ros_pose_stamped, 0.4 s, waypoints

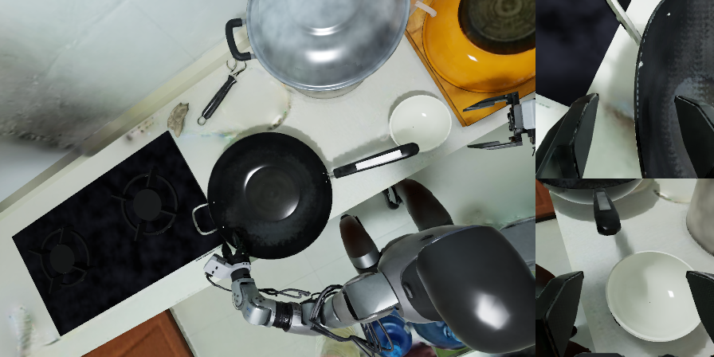R 207 -195 174, 27 87 -42, 95 -31 -1, 70. L 185 432 73, 81 9 -58, 36 -86 37, 54. Camera 246 126 845, 6 18 -98, -41 -89 -19
right_pose: {position: {x: 0.2074, y: -0.1951, z: 0.1741}, orientation: {x: -0.681, y: -0.493, z: -0.434, w: 0.322}}
right_gripper: {position: 0.0698}
left_pose: {position: {x: 0.1855, y: 0.4320, z: 0.0733}, orientation: {x: 0.851, y: 0.255, z: 0.453, w: 0.081}}
left_gripper: {position: 0.0542}

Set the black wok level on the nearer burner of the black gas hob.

right_pose: {position: {x: 0.2070, y: -0.1943, z: 0.1735}, orientation: {x: -0.682, y: -0.493, z: -0.434, w: 0.322}}
right_gripper: {position: 0.0701}
left_pose: {position: {x: 0.1642, y: 0.4361, z: 0.1043}, orientation: {x: 0.851, y: 0.252, z: 0.453, w: 0.088}}
left_gripper: {position: 0.0546}
